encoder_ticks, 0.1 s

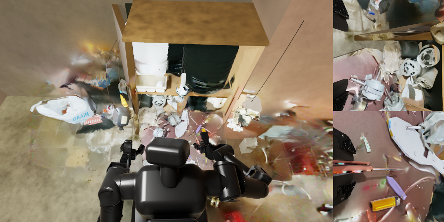R joints -5 -50 37 -104 -61 31 -25, 416 -245 49, 59 15 -79, 24 -97 0, 22. L joints 32 11 3 -139 7 46 -5, 376 228 181, 80 -11 -58, -15 -99 -2, 82. Camera -154 16 1389, 55 -1 -83, -3 -100 0
1990,1477,2472,865,1358,2397,1768,22,2414,2169,2085,464,2126,2576,1992,82

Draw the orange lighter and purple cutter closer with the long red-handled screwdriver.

2019,1481,2491,899,1415,2324,1805,0,2414,2169,2085,464,2126,2576,1992,82
